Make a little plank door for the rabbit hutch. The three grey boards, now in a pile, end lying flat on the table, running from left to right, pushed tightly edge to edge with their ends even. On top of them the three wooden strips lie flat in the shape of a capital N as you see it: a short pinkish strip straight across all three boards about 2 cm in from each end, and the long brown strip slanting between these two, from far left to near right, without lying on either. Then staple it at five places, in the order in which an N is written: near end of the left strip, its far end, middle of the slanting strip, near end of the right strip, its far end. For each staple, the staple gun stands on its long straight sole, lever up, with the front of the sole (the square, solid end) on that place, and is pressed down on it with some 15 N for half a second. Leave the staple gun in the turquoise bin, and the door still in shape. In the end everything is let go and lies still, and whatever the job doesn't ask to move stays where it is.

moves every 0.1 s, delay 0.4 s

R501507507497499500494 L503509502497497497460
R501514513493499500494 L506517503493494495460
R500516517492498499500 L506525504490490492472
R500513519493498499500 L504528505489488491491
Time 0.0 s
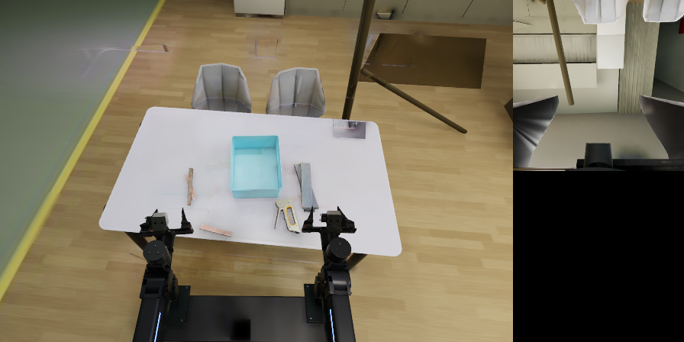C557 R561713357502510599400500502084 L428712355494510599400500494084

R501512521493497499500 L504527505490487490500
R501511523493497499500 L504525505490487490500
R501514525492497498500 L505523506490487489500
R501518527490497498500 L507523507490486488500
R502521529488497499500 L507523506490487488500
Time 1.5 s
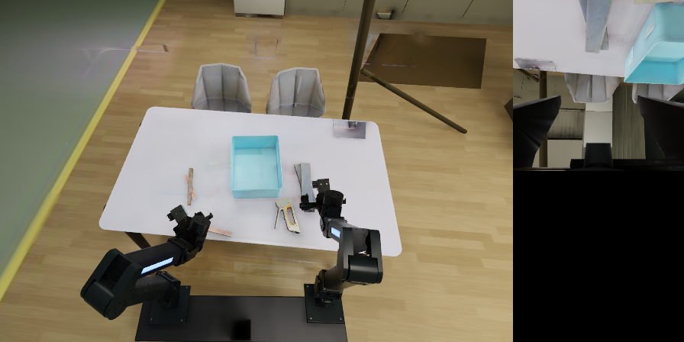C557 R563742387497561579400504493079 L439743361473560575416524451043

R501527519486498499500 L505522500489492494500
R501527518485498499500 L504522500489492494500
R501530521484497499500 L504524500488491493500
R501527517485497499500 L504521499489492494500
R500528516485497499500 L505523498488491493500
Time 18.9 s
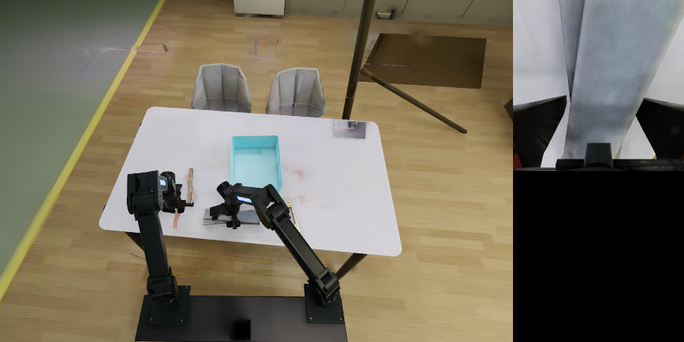C557 R473800383486599498513500401067 L413784383499600500400499506021

R500497501500505514500
R497495501500506520500
R496494503501507522500
R494492504501507523500
R492490503501507524500
R492489504502507524500
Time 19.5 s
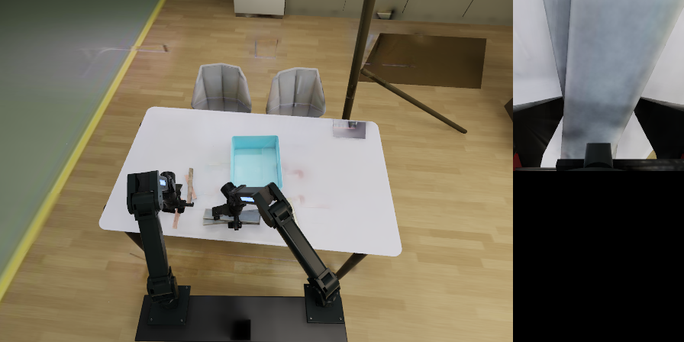C557 R474800382476597498510500400067 L413784383499600500400499506021

R493489504502508524500
R493488504502507523500
R493488504501506522500
R494490504501504514500
R495493503501502507500
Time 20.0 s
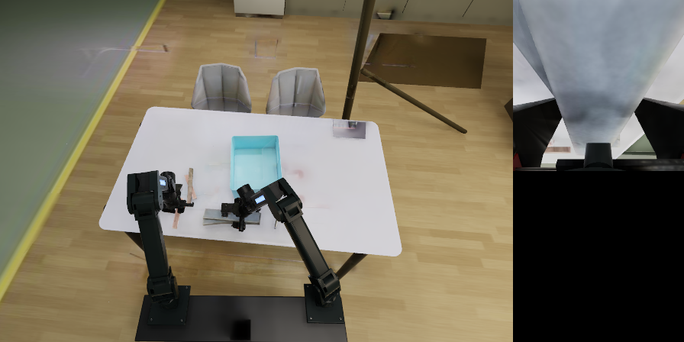C557 R474799382446584502497501400067 L413784383499600500400499506021

R497497499
R498498498
R498498499500499501460
R497498499500499501460
R498499500500500500460
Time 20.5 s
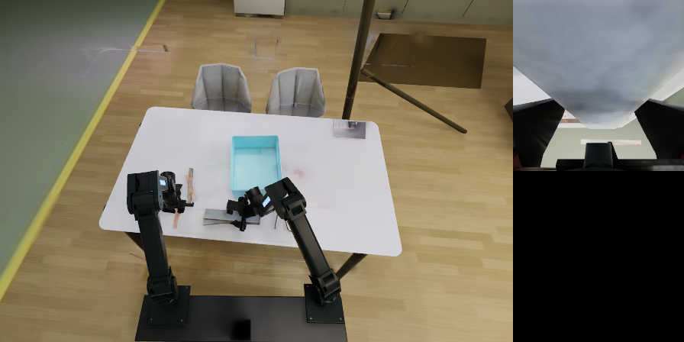C557 R473796384429570508489500401067 L413784383499600500400499506021

R498499500500500500460
R499499500500500500460
R499499501500500500460
R499493497
R499487494500502500490
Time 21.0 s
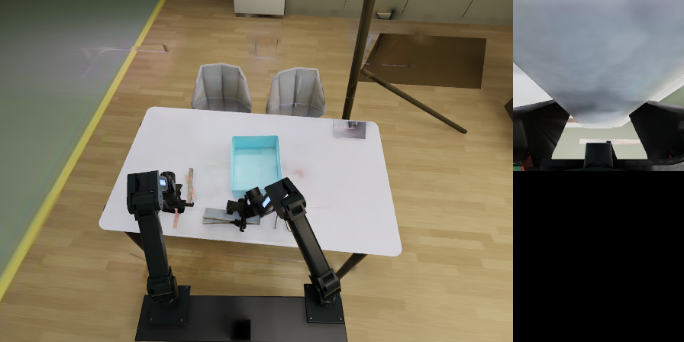C557 R472796383429570507489500401054 L413784383499600500400499506021

R498488481501505501490
R497492476501508501490
R497496480501507501490
R497498488502507501490
R498500492503507502490
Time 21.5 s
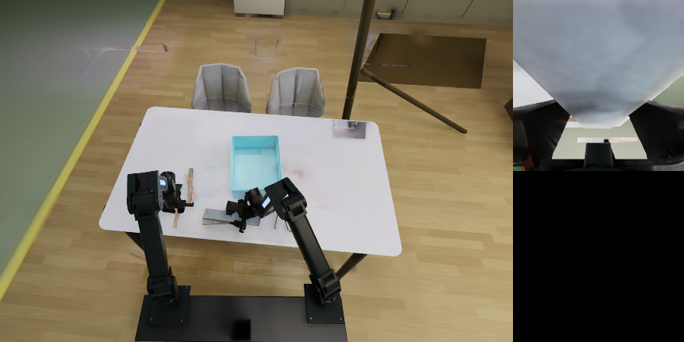C557 R473794381430570508488499401053 L413784383499600500400499506021

R499502491502506501490
R498501492502504501490
R499501496501504501490
R500503500
R500506502
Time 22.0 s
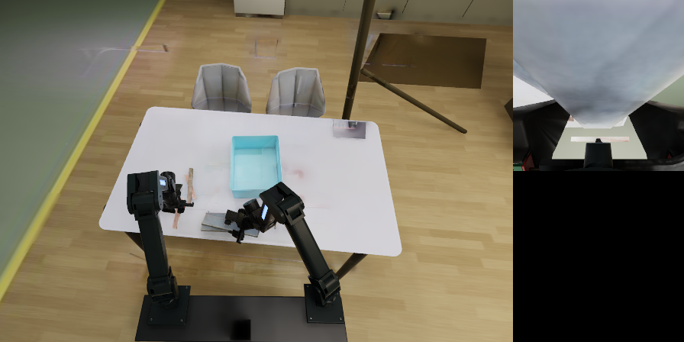C557 R472794370430570515478499402053 L413784383499600500400499506021

R500507502
R500506503
R499505504
R499503504
R500500503
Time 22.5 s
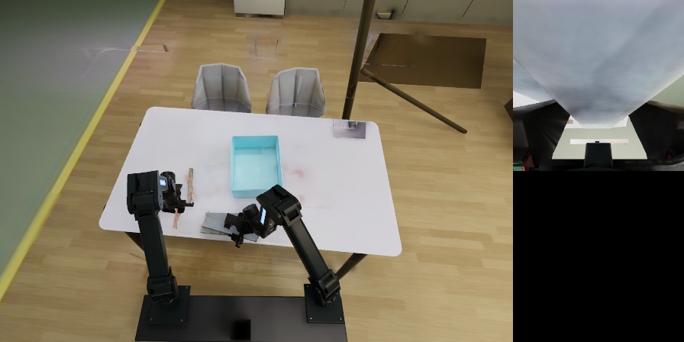C557 R472796368431570517475499403053 L413784383499600500400499506021

R500498503
R500498503
R501499503
R501499503
R501499502
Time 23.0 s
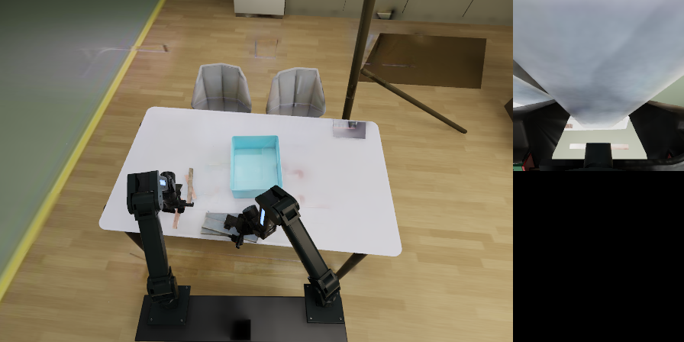C557 R472798368431570517475499403053 L413784383499600500400499506021

hold
hold
hold
hold
R503501499501497500490
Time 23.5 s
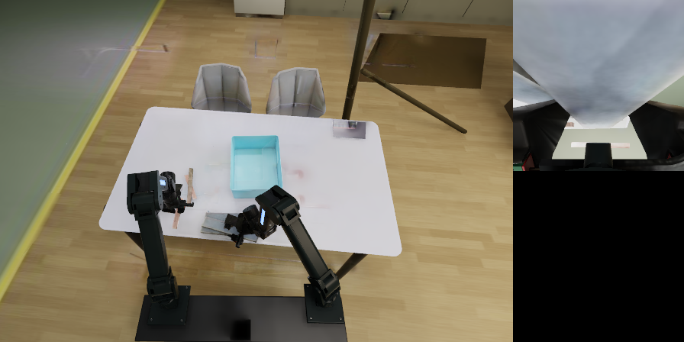C557 R472798368431570518475499403053 L413784383499600500400499506021

R506503496501494500490
R504503495500494500490
R502502495499496500490
R500501496499498500514
R499501496499498501506
R499501497
R500502497
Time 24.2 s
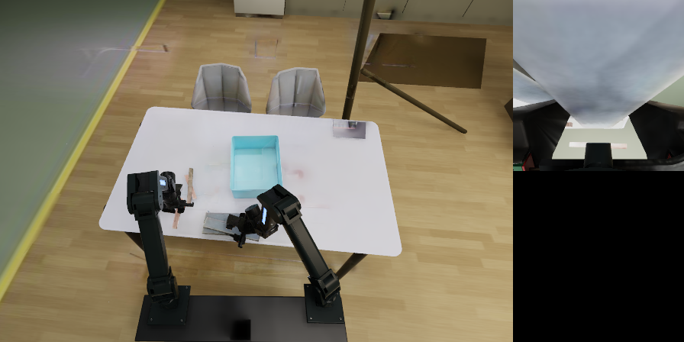C557 R474799369430570516478501402053 L413784383499600500400499506021

R501502498
R501502498
R501502498
R501500500506500499500
R501498500512500498500
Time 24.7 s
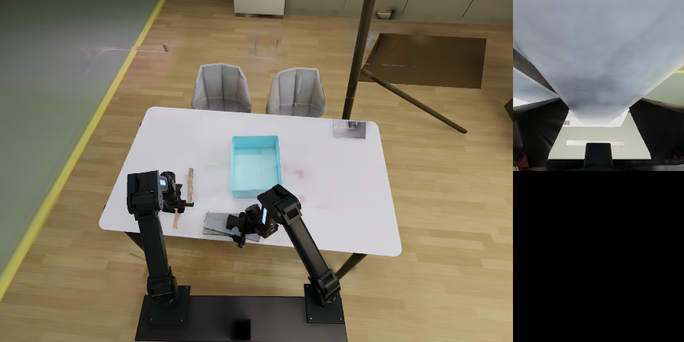C557 R473798368429569515480501402059 L413784383499600500400499506021

R500496501518501498500
R499494503519501499500
R500495509514500499500
R500496515508500500500
R501498518504501500500
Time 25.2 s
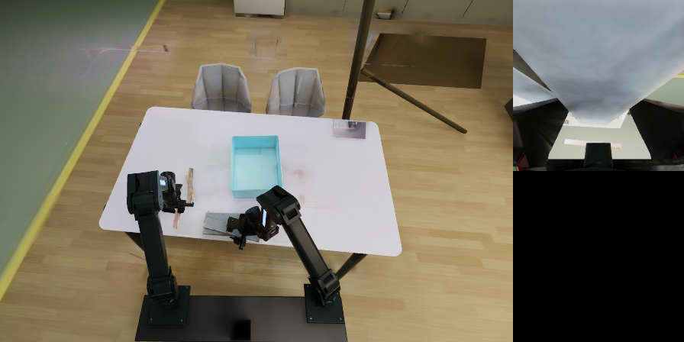C557 R474798367430568523480512403059 L413784383499600500400499506021

R503499518
R504500519
R504500519
R503500513
R503500512
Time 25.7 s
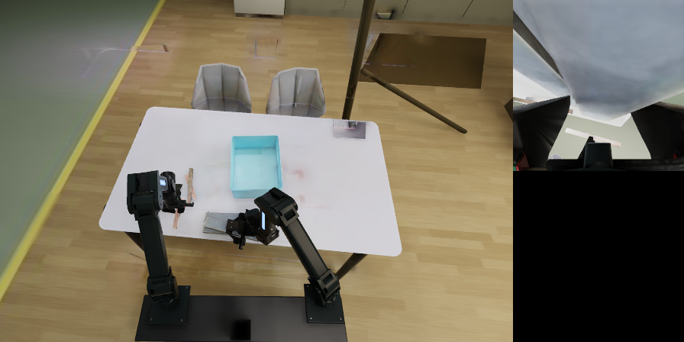C557 R473797372429564530481524405059 L413784383499600500400499506021

R503500512
R503500514
R503501511
R503501507
R503500505
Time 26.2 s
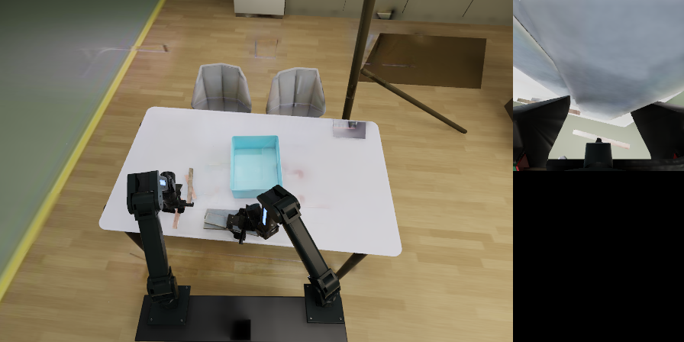C557 R473797377429564529482523404059 L413784383499600500400499506021

R503498503494503499509
R503496501487503500509
R501494498481503501505
R499494493480502502500
R499496493486502501500
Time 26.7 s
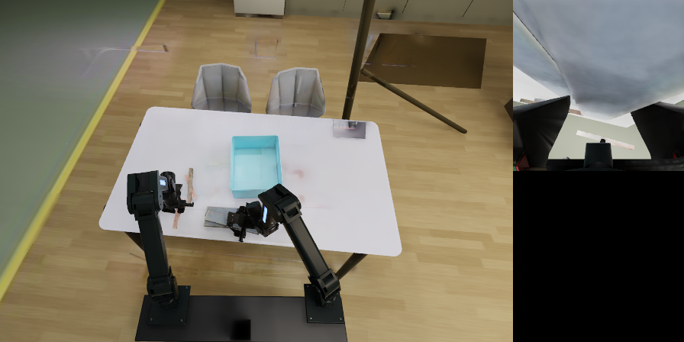C557 R473797379429565529481522404060 L413784383499600500400499506021

R499498495493501501500
R498499497
R498498499
R498498499
R498498499
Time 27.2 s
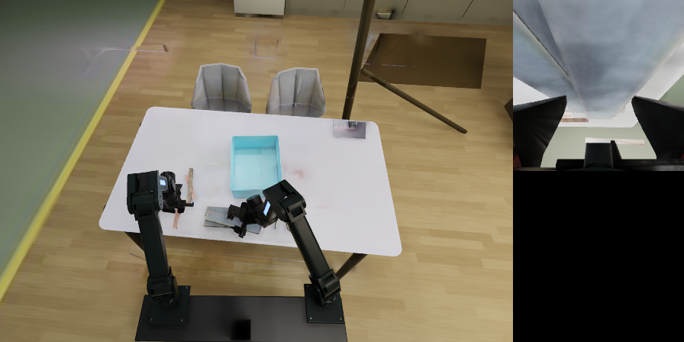C557 R475795379431570518477502403067 L413784383499600500400499506021

R498498500
R499498500
hold
hold
hold
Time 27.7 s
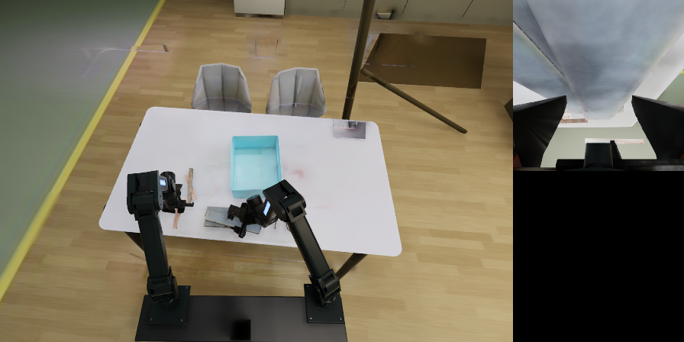C557 R475795378431570517477500403067 L413784383499600500400499506021

hold
R499500499500502500500
R498501498500503500500
hold
R501500502
R502501502500502499460
R502501502500501499460
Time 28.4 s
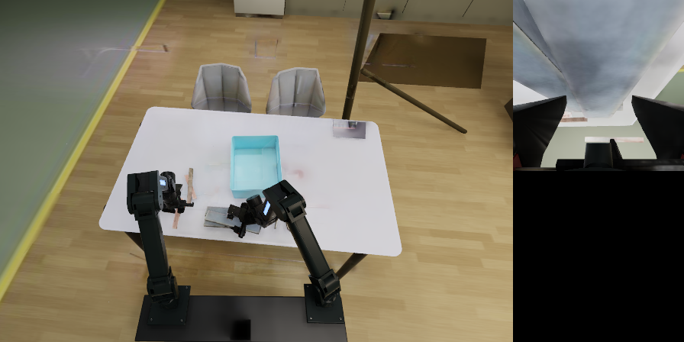C557 R474795377430569517476499403067 L413784383499600500400499506021

R501500502500501500460
R501500501500501500460
R501500501500500500460
R501500501500500500460
R500494496500499500490
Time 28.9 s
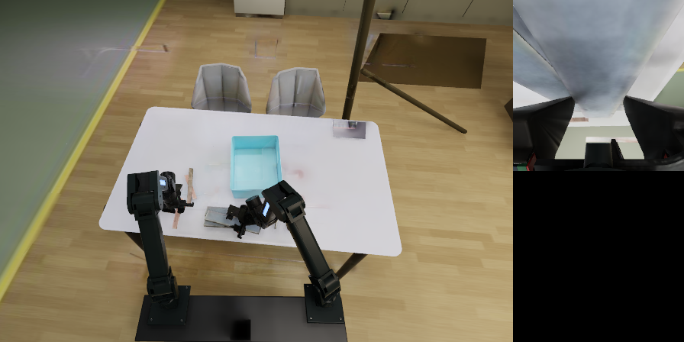C557 R474795378430570518474499403049 L413784383499600500400499506021

R499488493500498500490
R497489481501493500490
R494494472501489500490
R493498470500488501490
R494500476500489502490
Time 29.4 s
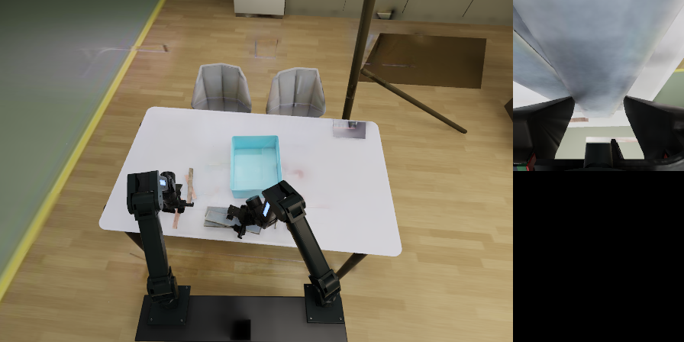C557 R475793377431570518474499403049 L413784383499600500400499506021

R495502482501491502490
R495503484501493501490
R496504486500494501490
R497503490500495502490
R497504494500497502490
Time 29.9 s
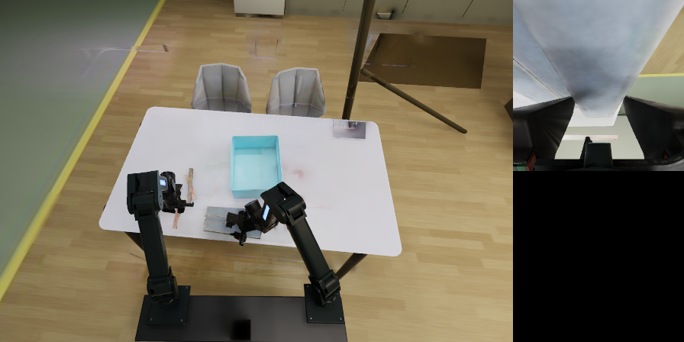C557 R474793367430571509486500401049 L413784383499600500400499506021

R497505496
R498506497
R497506498
R497505499
R497502499
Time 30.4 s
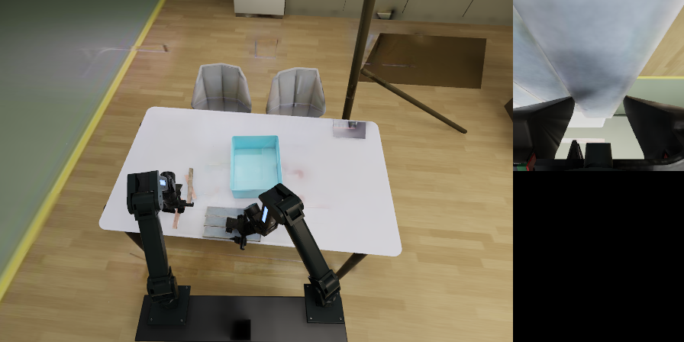C557 R473795363430571506492500400049 L413784383499600500400499506021

R497499499
R497498499
R498499499
R498499499
hold
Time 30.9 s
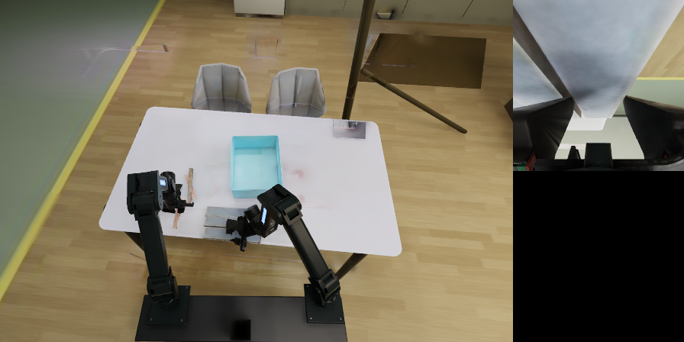C557 R473798363430571506492500400049 L413784383499600500400499506021

hold
hold
hold
R498502500
R496503500
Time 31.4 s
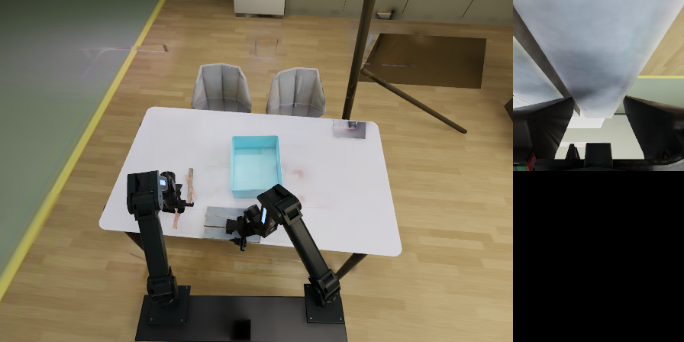C557 R472797363428570505493500400049 L413784383499600500400499506021

R496502500
R498501499
R500501500500500500514
R500501500500500500510
R500500500499500500508
hold
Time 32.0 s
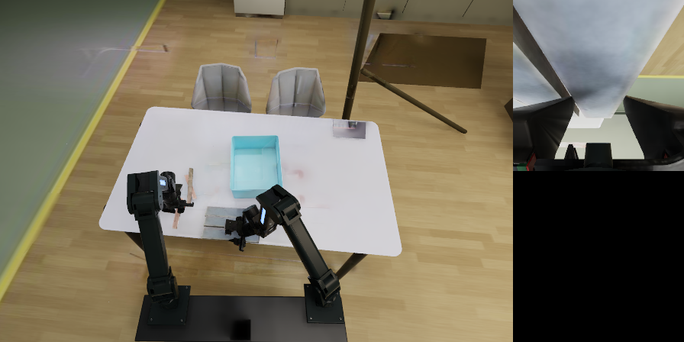C557 R471798363428569505494500400049 L413784383499600500400499506021

R502502499
R502502499
hold
hold
hold
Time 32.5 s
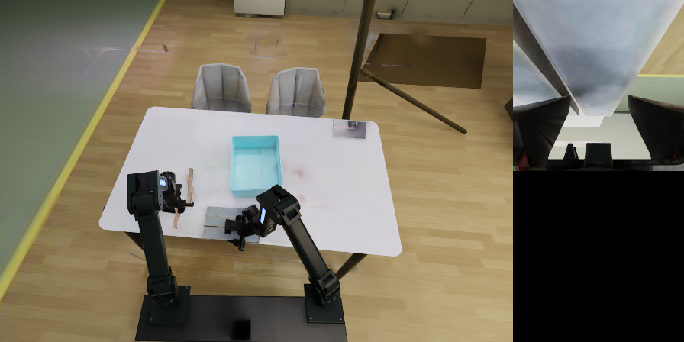C557 R471798363428569504494500400058 L413784383499600500400499506021

hold
R501499500507500499500
R502498500514500498500
R501495503519500498500
R500492506521500499500
R500492512515500500500
R499494519508500500500
R500497520504500500500
R502498519
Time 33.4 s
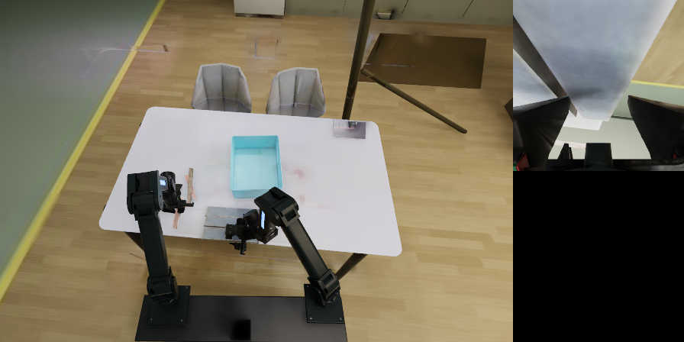C557 R473799361430570514494514401058 L413784383499600500400499506021

R501499511
R501499507
R500496501
R500492497
R502482499501502500474
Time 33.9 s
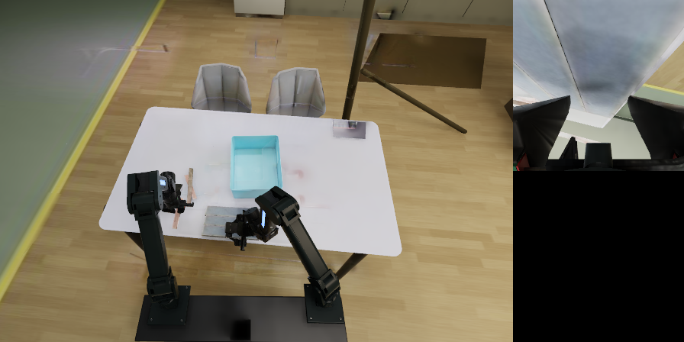C557 R472797368429568520495523403058 L413784383499600500400499506021

R503474503501503501474
R517477508499510500486
R530484511496516500500
R526492510496514500500
R525490511497514500500 L515501499
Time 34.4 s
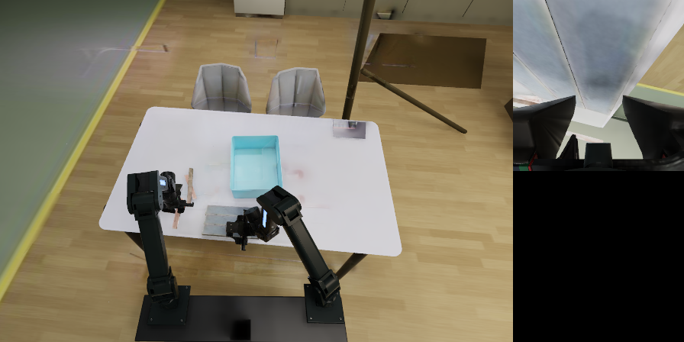C557 R474792367430568521494523403034 L413784383499600500400499506021

R529488511497516500500 L529503497
R523490510498513500500 L526502497
R521492510498512500500 L527501497500500499490
R521491509498512500500 L530501497
R525491510497514500500 L539502496
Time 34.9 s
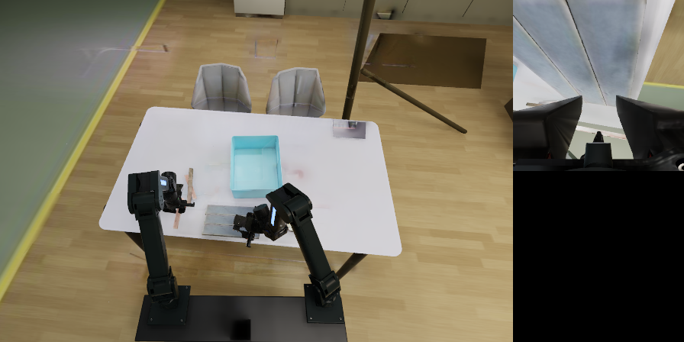C557 R485787370436571529475517405033 L416785383499600500400499506021

R517494508498510500500 L525501498
R516494506498510500500 L522501498
R520493507497511500500 L528502497
R525492509497514500500 L538502495500500499490
R517494507498510500500 L525502496
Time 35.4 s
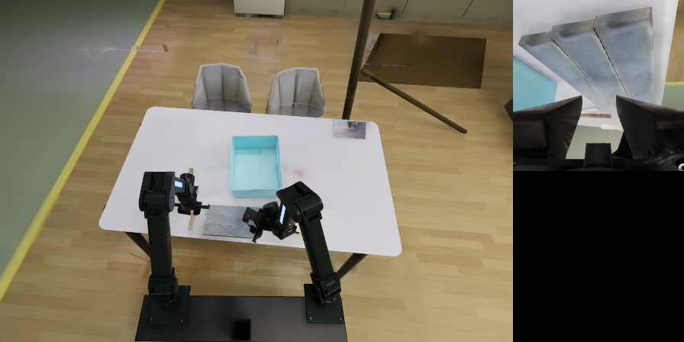C557 R497784374444573539455513411033 L432786382501600500400501508021

R516494505498509500500 L522503496
R521493506498511500500 L528503496
R526492509497514499500 L538503495
R517494507498510499500 L525502497
R517494506498510499500 L522502497
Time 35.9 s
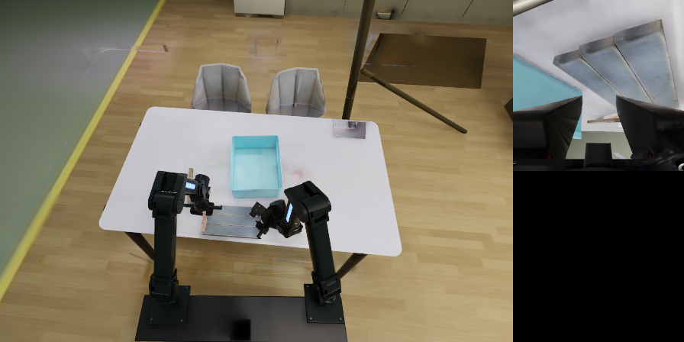C557 R505782376450575543443509418033 L444787381502600500400502508021

R521494506497512499500 L527503498500498500490
R526492508497514500500 L537503496
R517494505498509500500 L525502496
R517495505498509499500 L522502496
R522493506497511499500 L527502496500499500490
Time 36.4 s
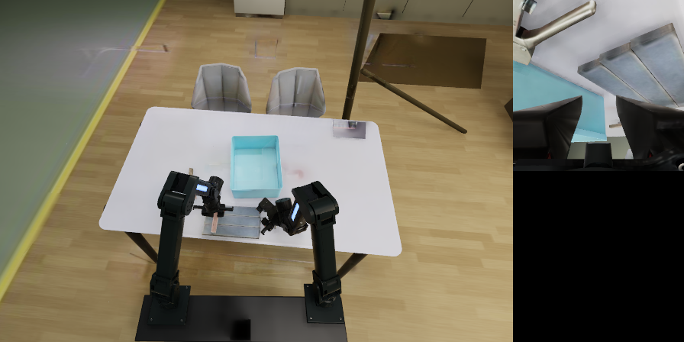C557 R515779379459578548429506430033 L459788380502600501400502508021

R527491509497514499500 L536503495
R518494507498510499500 L524502496
R517494506498510500500 L522502496
R522492507498512500500 L527503496
R527490510498514499500 L536503495500500500490
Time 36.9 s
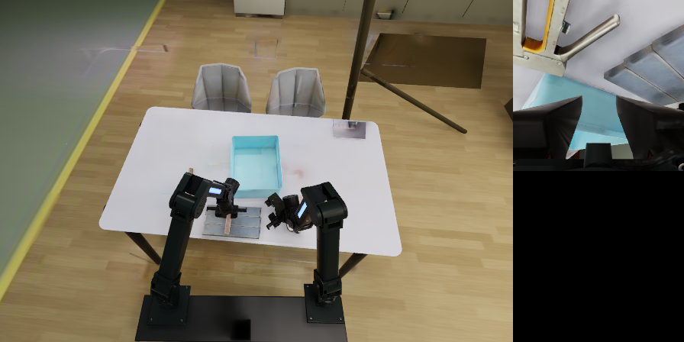C557 R525777381468581550418503443033 L475789379504600501400504509021

R517493507499509499500 L523502495
R518494506498509499500 L521502496
R521493507498510499500 L523503497
R523491509498512499500 L528503495
R518493507498510499500 L523502495
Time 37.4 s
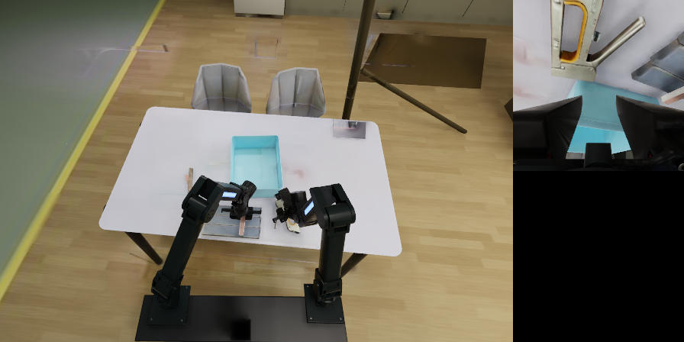C557 R534774384477583551410501457033 L489790377505600501401505510021

R511495505499506499500 L509502498
R511495505500505499500 L502504499
R512494506500506499500 L501507500
R513493507500506499500 L502507500
R511494506500505499500 L501506500
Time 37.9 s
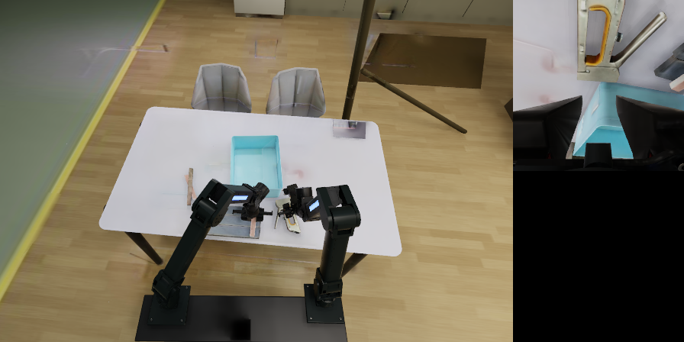C557 R542773386484586549405500470033 L500791377506600500401506509021

R510494505500505499500 L501505500501500500490
R510495505500505499500 L501505501
R510494505501505499500 L502505500
R509494505501504499500 L501506499
R506495505501503499500 L501504500
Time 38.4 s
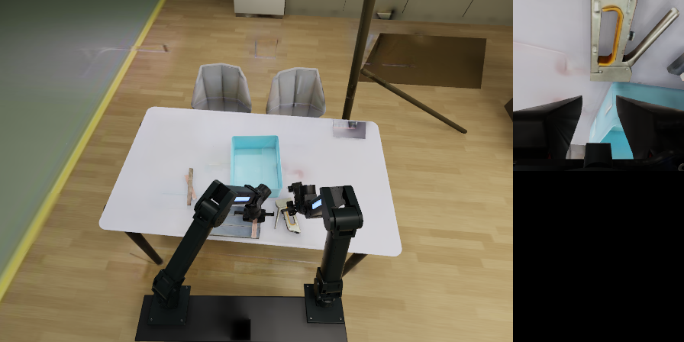C557 R546772387488587548403499476033 L500793376505600500401505509021

R504496505
R502496504
R502497504
R502497504
R502496504
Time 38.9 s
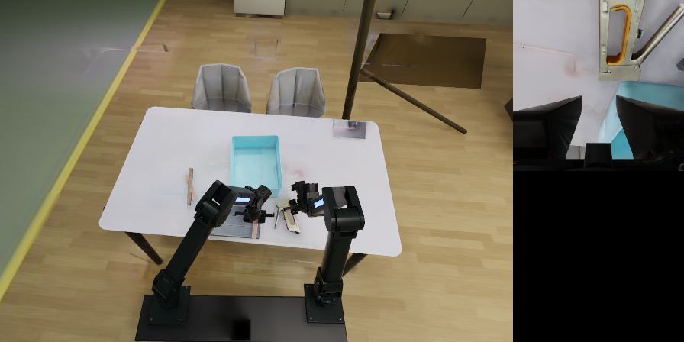C557 R549771387490587548402499481033 L501795376505600500401505509021

R501497503
R501498502
hold
hold
L500501502499499501490
L500502504499498501490
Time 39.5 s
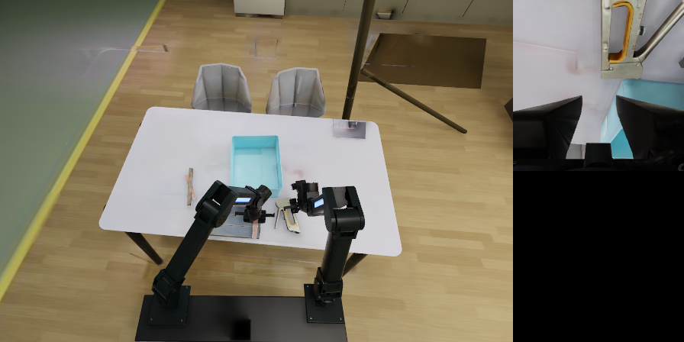C557 R549770388491587548402500482033 L501795376505600500401505509021

L498502502
L497501500
L497501500499499500514
L497501500499499500512
L497501499499500500509
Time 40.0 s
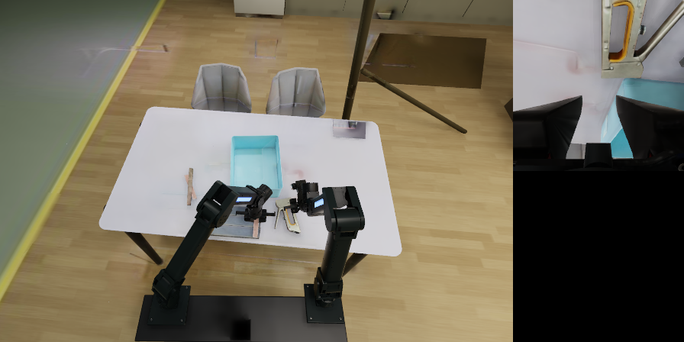C557 R549770388491587549402500482033 L502796377505600500400505508021

L498501499
L499500498
hold
L499489499
L499479499
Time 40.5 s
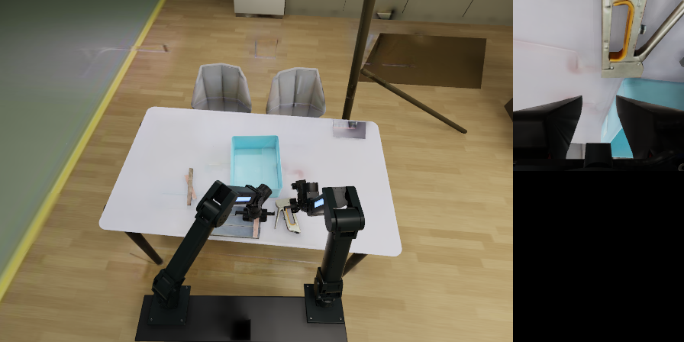C557 R549770388491587549402500482033 L501796378505600500400505507031

L487476508502499500511
L476481517503498500511
L472488519503499501507
L471494520504499501500
L471497520504500501500
L468498523505500501500
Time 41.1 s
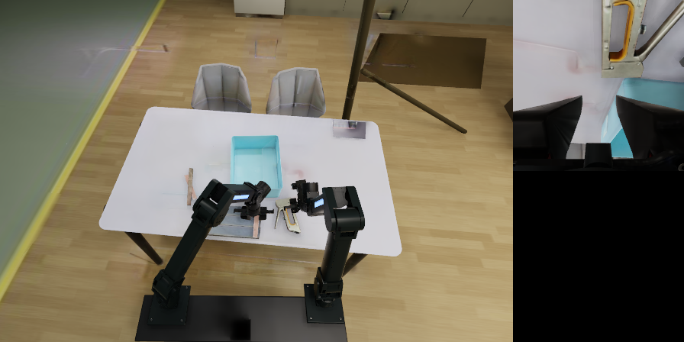C557 R549770388491587549402500482033 L498790379505600500400505506038

L467498524505500501500
L468497524505500501500
L468497524505500501500
L467498524505500501500
L468498524505500501500
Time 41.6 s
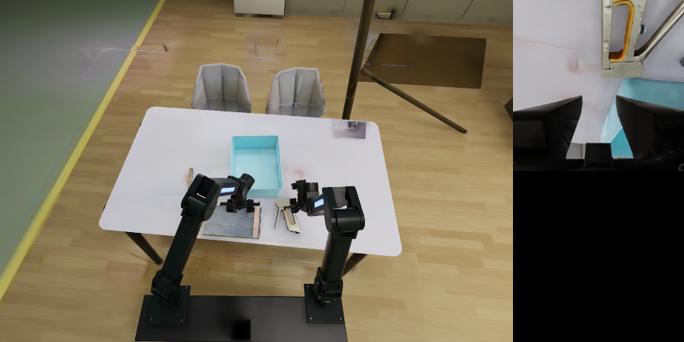C557 R549770388491587549402500482033 L481788388503600504400503502042

L468498523505499501500
L468498523505500501500
L468498524505500501500
L468498525505500501500
L468499524504500501500
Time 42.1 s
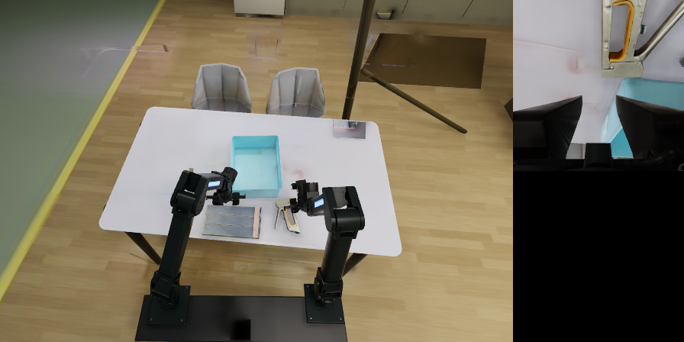C557 R549770388491587549402500482033 L466788397502600510400502500042

L468499524504500501500
L468499523504500501500
L469499523504500500500
L469499523504499500500
L469499522504499500500
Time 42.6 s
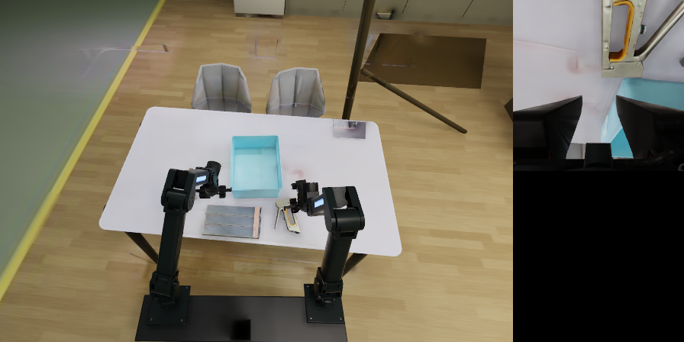C557 R549770388491587549402500482033 L449788407500599515400501497042

L469499522504500500500
L471499521503500500500
L475499518503500500500
L481500514
L486500512502501500500
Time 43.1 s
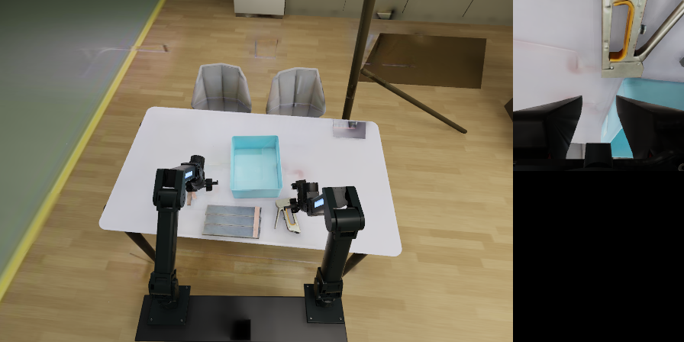C557 R549770388491587549402500482033 L435788416498598520400500494042

L489499510
L491499509
L493499507502501500500
L494500506
L494500507
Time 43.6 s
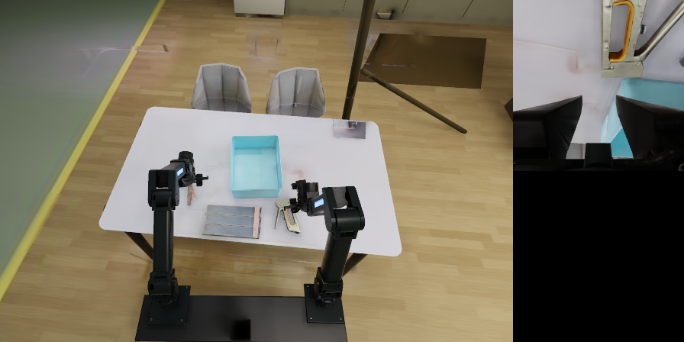C557 R549770388491587549402500482033 L423788423497597523400499493042

L494499507
L494499507502500500500
L496499506
L499499505
L500499504
